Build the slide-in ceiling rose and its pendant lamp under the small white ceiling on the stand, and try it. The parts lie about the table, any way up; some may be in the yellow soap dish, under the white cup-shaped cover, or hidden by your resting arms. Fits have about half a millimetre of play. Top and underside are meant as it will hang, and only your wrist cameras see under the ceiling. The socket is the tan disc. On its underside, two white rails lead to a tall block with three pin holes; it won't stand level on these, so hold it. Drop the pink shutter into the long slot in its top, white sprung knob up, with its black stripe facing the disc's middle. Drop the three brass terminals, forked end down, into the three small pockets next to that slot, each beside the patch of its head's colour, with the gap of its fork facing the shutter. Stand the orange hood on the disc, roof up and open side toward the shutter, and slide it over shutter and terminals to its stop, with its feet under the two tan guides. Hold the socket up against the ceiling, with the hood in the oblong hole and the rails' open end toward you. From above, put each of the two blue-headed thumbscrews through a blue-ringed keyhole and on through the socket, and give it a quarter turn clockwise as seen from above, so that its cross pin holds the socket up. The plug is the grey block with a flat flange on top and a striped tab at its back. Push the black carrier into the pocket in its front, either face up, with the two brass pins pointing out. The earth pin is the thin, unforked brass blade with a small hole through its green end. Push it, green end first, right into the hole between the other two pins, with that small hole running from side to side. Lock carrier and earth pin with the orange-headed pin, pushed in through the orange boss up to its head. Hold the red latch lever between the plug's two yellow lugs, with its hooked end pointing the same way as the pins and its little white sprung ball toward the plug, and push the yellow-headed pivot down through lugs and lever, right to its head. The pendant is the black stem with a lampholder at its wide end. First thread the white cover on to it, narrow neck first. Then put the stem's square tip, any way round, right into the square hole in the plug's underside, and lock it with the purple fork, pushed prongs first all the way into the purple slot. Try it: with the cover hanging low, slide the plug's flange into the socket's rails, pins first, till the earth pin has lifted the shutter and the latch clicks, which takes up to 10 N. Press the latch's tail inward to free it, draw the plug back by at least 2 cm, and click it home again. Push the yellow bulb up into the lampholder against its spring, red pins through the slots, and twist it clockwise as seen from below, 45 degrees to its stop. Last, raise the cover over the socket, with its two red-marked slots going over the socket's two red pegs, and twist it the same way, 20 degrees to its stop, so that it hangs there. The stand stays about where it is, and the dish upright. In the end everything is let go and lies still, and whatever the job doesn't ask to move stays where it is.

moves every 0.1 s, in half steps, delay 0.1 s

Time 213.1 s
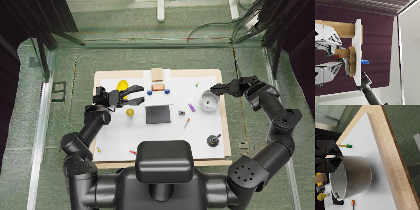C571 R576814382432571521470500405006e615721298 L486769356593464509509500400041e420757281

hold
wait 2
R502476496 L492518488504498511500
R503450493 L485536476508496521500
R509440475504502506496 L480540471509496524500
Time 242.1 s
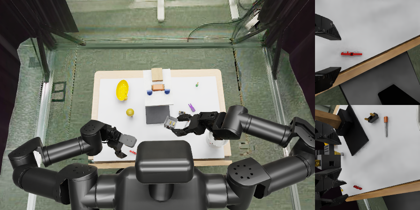C571 R523794324438576516462488408059e630711282 L462827298525596489465499406065e382730263

L502500501500502500460
L500500500500500500468
L500498500500500500486
hold
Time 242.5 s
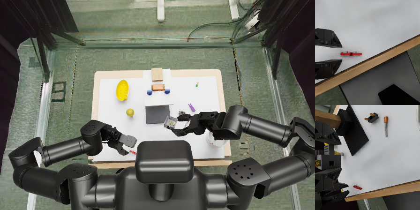C571 R523794324438576516462488408059e630711282 L463827298525596489464499407028e382730263

hold
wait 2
L502510501
L503522499
L505528498
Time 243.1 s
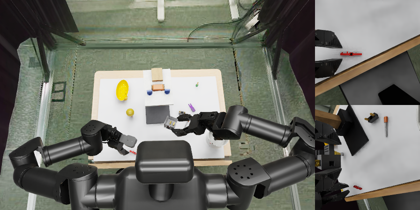C571 R523794324438576516462488408059e630711282 L463828298525596489464499407026e382731263

L507526494
L506518496
L503516497
L503516499
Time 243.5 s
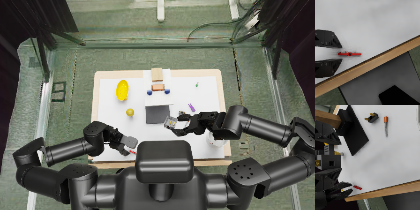C571 R523794324438576516462488408059e630711282 L464832298525596489464499407026e384733264

L503514497
L503512497
L503514497
L503514499
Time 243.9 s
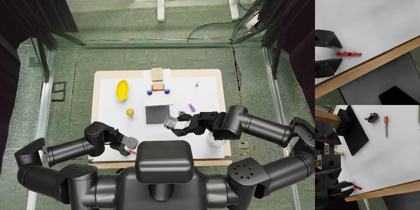C571 R523794324438576516462488408059e630711282 L464835297525596489464499407026e384734264

L503508499
L503504499
hold
hold
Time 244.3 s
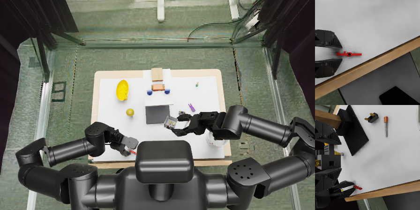C571 R523794324438576516462488408059e630711282 L464836297525596489464499407026e385735264

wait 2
L500500500500502500474
L500500500500502500474
L500500500500500500482
L500500500500500500492
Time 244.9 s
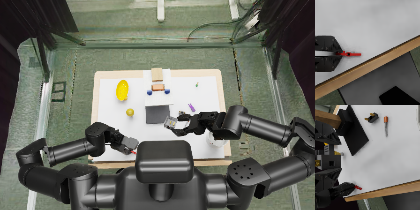C571 R523794324438576516462488408059e630711282 L465836297526596489464499407009e385735264

L500500500500500500492
L500500500500500500492
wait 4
L499472497498498499492
L499446497
L499430493488490492492
L501426487479482484492
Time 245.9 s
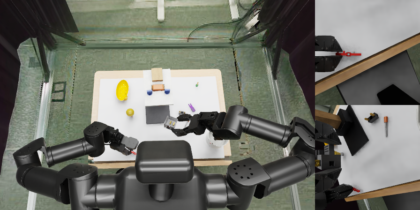C571 R523794324438576516462488408059e630711282 L465830295527595486465497406009e383732263

L498436490476478485492
L500444491475478487492
L501450492474476486492
L500452496473476488492
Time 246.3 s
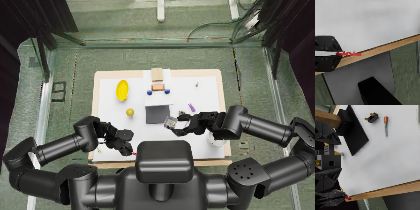C571 R523794324438576516462488408059e630711282 L467817292541587474478482404009e380727261

L503456499475474488492
L506456501474474490492
L506460505474474490492
L509460509474476490492
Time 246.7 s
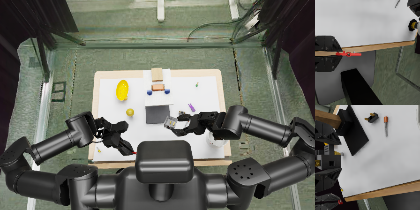C571 R523794324438576516462488408059e630711282 L470808290555577466493464407009e378724260

L510462511474474490492
L516462514474474490492
L518466515473474492492
L522466519474474490492
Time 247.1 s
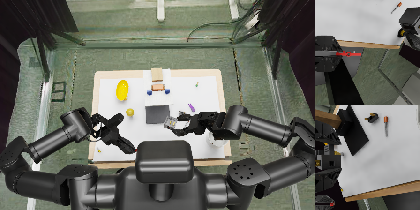C571 R523794324438576516462488408059e630711282 L473800291567565463506445416009e378723260

L528468521475476488492
L529468522474476490492
L533468524472476489492
L534470526473476488492
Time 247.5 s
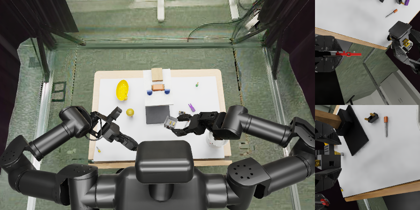C571 R523794324438576516462488408059e630711282 L479793294578551464515429431009e380726262

L535472529473476488492
L537472530471478487492
L541472532471478487492e522540505
L542472532471478487492e524540504
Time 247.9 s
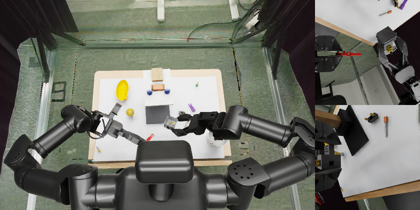C571 R523794324438576516462488408059e630711282 L487787299587536468518415451009e383731264

L544472533469480486492
L546474534469480486492
L548474535469482486492
L548476535469482486492
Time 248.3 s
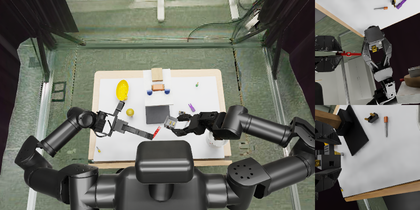C571 R523794324438576516462488408059e630711282 L497781305594521475514404474009e388739266

L551476537469484486492
L549478533469486486492
L530486520480492491492
L525490518484494493492
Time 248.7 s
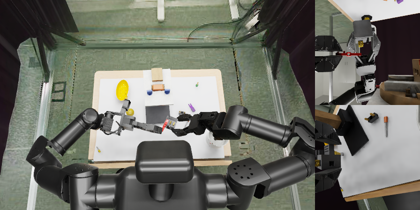C571 R523794324438576516462488408059e630711282 L507776312598507482506400496009e394745268

L528486520482492492492
L529488518484494493492
L522492514485494493492
L513494510493496497492
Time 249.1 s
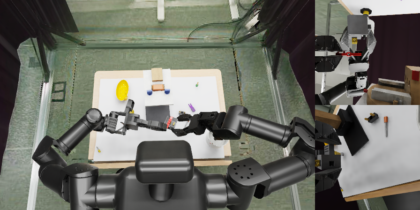C571 R523794324438576516462488408059e630711282 L513774315599500486501400508009e398748270

L508504506495498498492
L509508504495498496492
L510508502495498496492
L507510503495498498492
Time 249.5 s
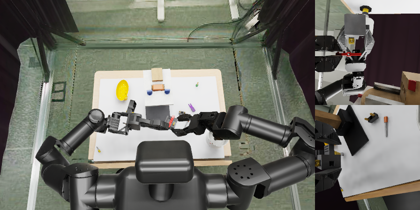C571 R523794324438576516462488408059e630711282 L515775316599497488499401512009e400750270

L509510504495498498492
L509508504495498498492
L505504502
hold
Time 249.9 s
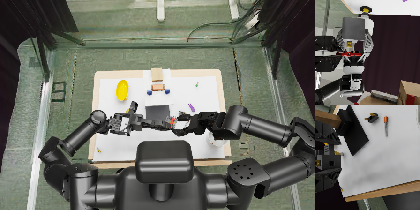C571 R523794324438576516462488408059e630711282 L517777317599496489498401515009e402751270

hold
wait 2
L499504502499500497492
L499510502
L500514500498500499492
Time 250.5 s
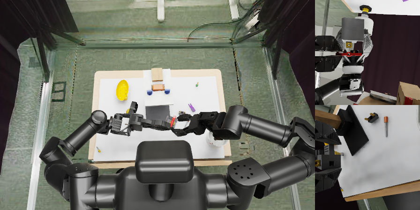C571 R523794324438576516462488408059e630711282 L517778317599495489497401516009e402752271

L501510498
L501510498
L499510497
L499510497
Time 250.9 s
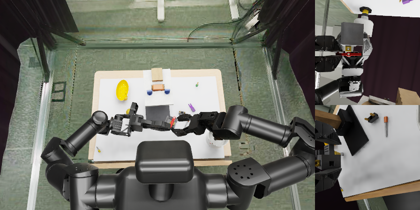C571 R523794324438576516462488408059e630711282 L517780317599494489496401517009e403753271

L501510498
L502510496
L502510496
L500512496
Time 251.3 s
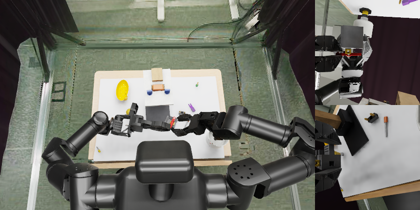C571 R523794324438576516462488408059e630711282 L517781317599494489496401517009e404753271

L499506497
L501504498
hold
hold
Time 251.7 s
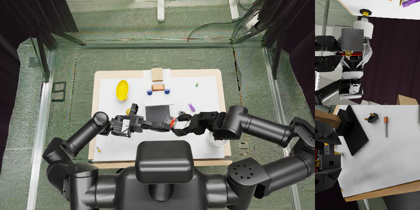C571 R523794324438576516462488408059e630711282 L517783316599494489496401517009e404753271

hold
L501500498500500500514
L501500498500500500510
L501500498500500500508
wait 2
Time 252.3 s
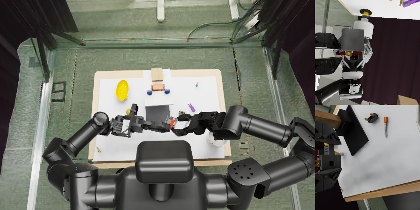C571 R523794324438576516462488408059e630711282 L517783316599494489496402517017e404753271

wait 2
L474502504
L449504505
L429514507499494513500
L424518503499490522500
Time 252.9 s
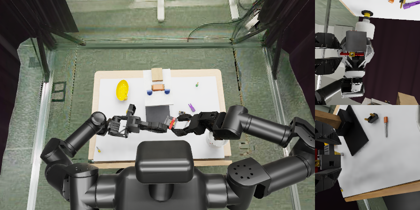C571 R523794324438576516462488408059e630711282 L511783316599495489497402517018e401751270

L439516494498494519500
L446520489497492525500
L441524484497488531500
L433528478495488535500
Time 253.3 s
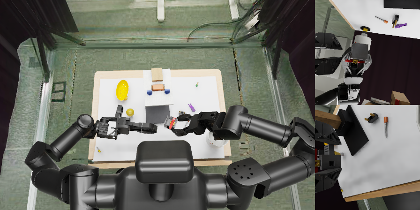C571 R523794324438576516462488408059e630711282 L499788315599512496513403519018e391743263

L438526476495488535500
L439524479498488534500
L438526476498488534500
L438526476495488535500
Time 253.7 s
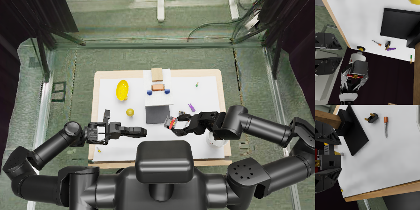C571 R523794324438576516462488408059e630711282 L486794311593537504535409524018e380729254

L439526475495488535500
L440524477496488533500
L441526475495488535500
L439526475495488535500
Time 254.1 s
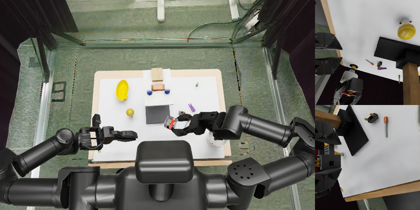C571 R523794324438576516462488408059e630711282 L473800308580559511554422531018e374714250

L440526473495490535500
L440526473495490535500
L442526474494488532500
L441526475494488532500
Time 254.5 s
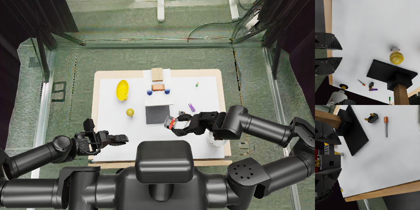C571 R523794324438576516462488408059e630711282 L461806304561578516569438538018e372701248

L439528475495488535500
L439526475495488535500
L442526474495488535500
L440526477495488535500
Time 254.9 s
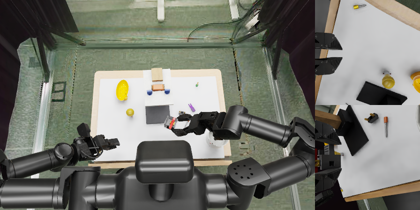C571 R523794324438576516462488408059e630711282 L448812300538591517578459547018e372696247

L441526475496488533500
L443526476496488533500
L448528474494486532500
L453526477496488529500
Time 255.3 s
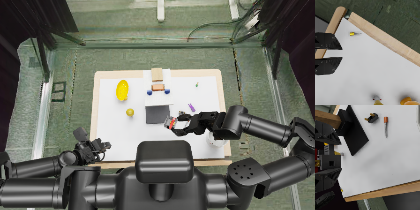C571 R523794324438576516462488408059e630711282 L434817296511598517581482555018e372699246

L461524480496490523500
L468522483496492518500
L480514491497496512500
L491516496499498506500
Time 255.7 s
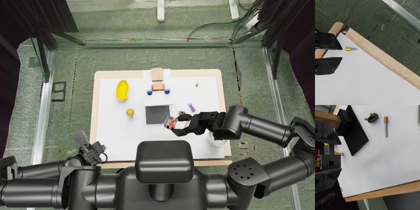C571 R523794324438576516462488408059e630711282 L426821292494599515579496561018e372706246

L493520501
L493522497499498502500
L494518499
L496516498499500502500
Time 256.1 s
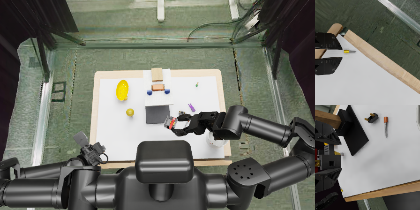C571 R523794324438576516462488408059e630711282 L425825292491599515579498562018e373709245

L496516500
L495516498498500504500
L494512499
L498508499
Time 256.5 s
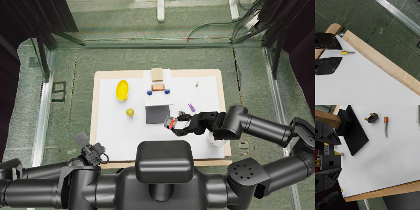C571 R523794324438576516462488408059e630711282 L424828292490598514579499562018e373712245

hold
hold
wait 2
L499512502500500500507
L499524502500502500507
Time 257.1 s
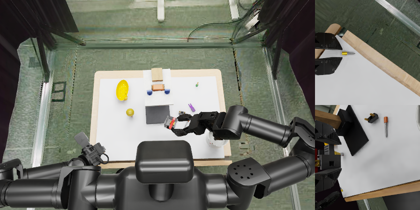C571 R523794324438576516462488408059e630711282 L424829292489598514579500562018e373713245

L497526501502502501506
L497520503
L498510499
L499510502
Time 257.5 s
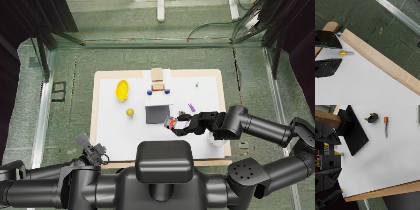C571 R523794324438576516462488408059e630711282 L423833292489598514579500561024e374717244

L499512502
L500510500
L499510502
L499514502
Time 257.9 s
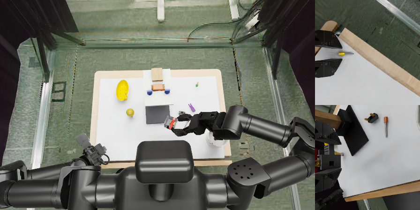C571 R523794324438576516462488408059e630711282 L423835292489598515579500561025e375718244

L499510502
L500504500
hold
hold
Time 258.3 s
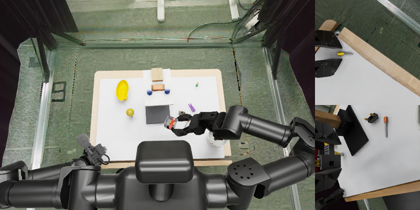C571 R523794324438576516462488408059e630711282 L423836292489598514579500561025e375719244

hold
L501500503500500500475
L500500500500500500475
L500500500500500500482
L498496499500500500492
